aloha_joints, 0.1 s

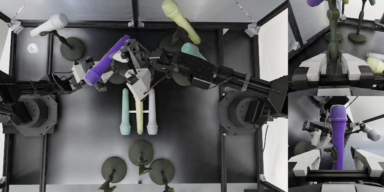R joints -22 8 3 21 28 -85, 159 66 292, 11 82 -56, 58 40 71, 64. L joints 29 13 62 4 -67 -1, 193 99 121, 43 -89 -13, -90 -44 0, 24. Camera 4 -14 927, 8 -1 -100, 0 -100 1
[0.511, 0.233, 1.075, 0.068, -1.178, -0.019, 0.37, -0.382, 0.131, 0.046, 0.369, 0.490, -1.490, 0.98]

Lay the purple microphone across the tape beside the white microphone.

[0.507, 0.235, 1.075, 0.072, -1.168, -0.015, 0.00, -0.373, 0.145, 0.032, 0.364, 0.491, -1.491, 1.00]
